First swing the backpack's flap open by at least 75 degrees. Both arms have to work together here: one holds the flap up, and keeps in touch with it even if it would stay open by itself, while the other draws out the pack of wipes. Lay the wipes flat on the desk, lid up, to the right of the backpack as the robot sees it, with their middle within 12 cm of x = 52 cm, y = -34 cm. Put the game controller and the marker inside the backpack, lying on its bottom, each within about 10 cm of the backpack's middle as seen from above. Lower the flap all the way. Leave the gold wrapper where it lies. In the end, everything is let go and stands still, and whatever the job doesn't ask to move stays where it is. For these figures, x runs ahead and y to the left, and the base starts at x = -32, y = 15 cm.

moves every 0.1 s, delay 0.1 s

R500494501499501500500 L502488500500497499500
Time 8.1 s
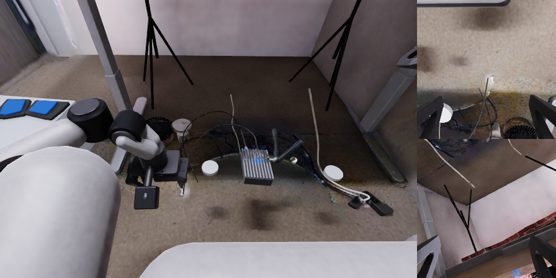C546 R581539317500563577413461531089e618565226 L475616320503600499400503500089e413558260

R499488501497501500500 L504476501500494497500
R499488501 L503476502500495498500
R497491501 L502481501500496498500e496463503
R498494500499500500500e503498511 L502484501501496498500e496461502
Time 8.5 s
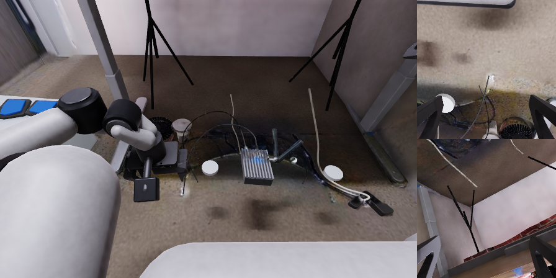C546 R582536318501565576414462534089e620563229 L477609320508600497401508493089e412551260

R498493500e503497511 L499481503502497500500
R498493500499500500500 L501484503501497500500
R498489500497501500500 L505476502500495497500
R499482501496502501500 L506466502500492496500e501456496
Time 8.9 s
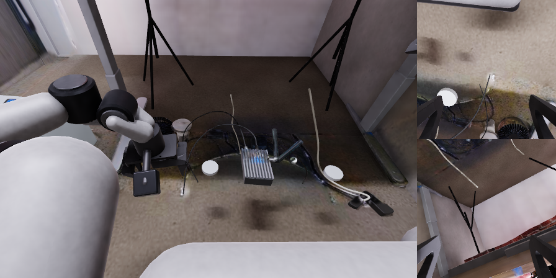C546 R582533318502568573414463536089e621560232 L477602320511599496401510487089e411539260

R498479502497501500500 L504461503501491497500e503449493
R497481502496501500500 L503460503502492497500
R497483501495501500500 L505461503501492496500
R498492506494500502500 L505462502501491497500
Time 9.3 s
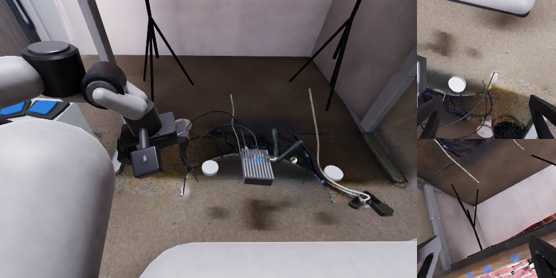C546 R582524318503569572415463538089e623551235 L479588321517599498404516476089e412523258

R500492503493501499500 L503474501501495498500
R499482500494502499500 L503471501500495498500
R499479502497502500500 L505465499499492496500
R500482501495502499500 L505471500500494497500
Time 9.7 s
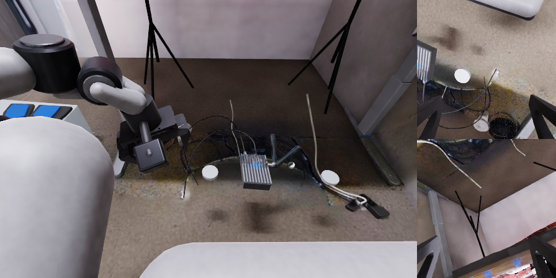C546 R577528318502573568416465541089e618551234 L476586320521598499407519468089e408519255

R499483500494502498500 L503470501501495498500
R499482501496502500500 L505466500499493496500
R500483500496502499500 L504472500500495498500
R500482500495502498500 L503469502501495498500
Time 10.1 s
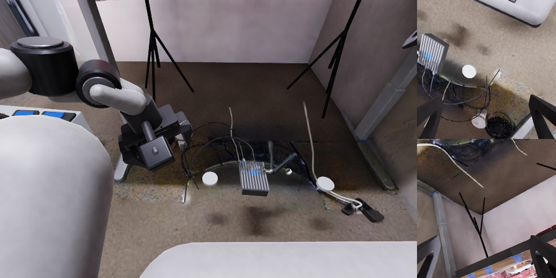C545 R579531319505576565417467545089e619550233 L479584321524597500411522461089e410514256

R500480501496501500500 L507462501500493495500
R501482500495502499500 L506468503502495497500
R500482500495502499500 L503470502501495498500
R499480501497502500500 L507463501500493496500
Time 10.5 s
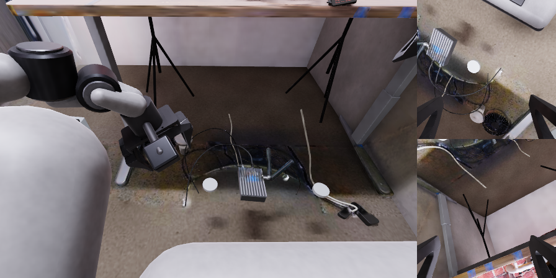C545 R580537321506579561417470547089e620551234 L480586322528596501415525453089e412514255

R500484500496502499500 L505469503502495497500
R499483501495502499500 L505468503502495497500
R500480502496501501500 L506463501500492496500
R501482501496502499500 L506468503501495497500
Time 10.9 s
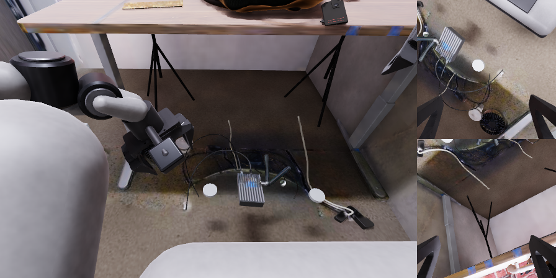C546 R579542321506582557418472549089e620551234 L482586320533594503423529444089e412512251

R501481500495502499500 L505467504502495497500
R500479501496501500500 L507463501500493496500
R501482500495502500500 L504469502501495498500
R501482500494503499500 L504467504502495497500
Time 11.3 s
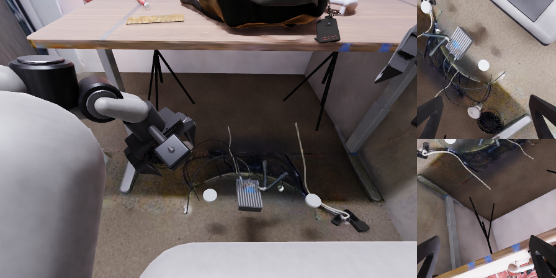C546 R579545322508584554419474552089e619551234 L483585322536593505426531440089e412511252

R500481501496502500500 L506465501500493495500
R501484500496502499500 L505471502500495497500
R501482500495502499500 L504468503501494498500
R500479501497502500500 L506463501500492496500
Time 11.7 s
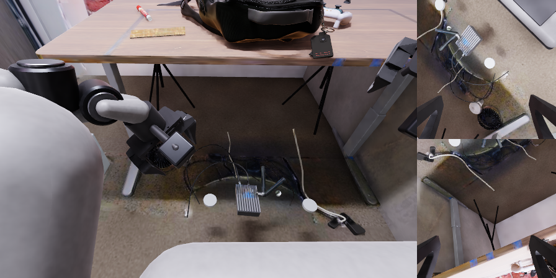C545 R576550320509586549420477555089e615551232 L481586320539592507432533434089e409510250

R501481500496502499500 L504468504502495497500
R501481500494502499500 L504467505502495498500
R500479501496502501500 L506464500500493496500
R501481500496502499500 L505469502501495497500
